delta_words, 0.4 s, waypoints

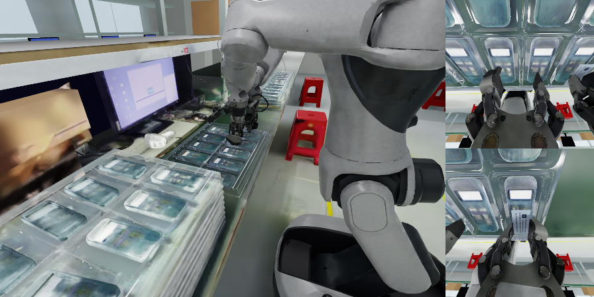R 132 413 906, -1 100 0, 39 1 92, 30. L 62 403 779, 1 100 1, 39 -1 92, 62. Camera 457, 0 50 87, 100 0 0

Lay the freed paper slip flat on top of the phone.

R right 1 down 16 near 1 tipaway 0 close 14 L right 1 down 1 tipaway 0 close 1
